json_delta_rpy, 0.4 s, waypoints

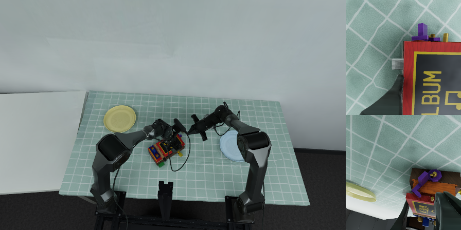R 340 -56 76, -13 62 -77, -86 -46 -22, 0. L 290 29 60, 14 -21 -97, -80 -60 1, 86. Camera -141 30 1025, 53 1 -85, 6 -100 3

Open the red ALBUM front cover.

{"right": {"position": {"x": -0.1, "y": 0.0, "z": 0.1}}, "left": {"position": {"x": -26.3, "y": 33.8, "z": 70.9}, "rotation": {"roll": -6.2, "pitch": -5.1, "yaw": -0.1}, "grip": 0.83}}
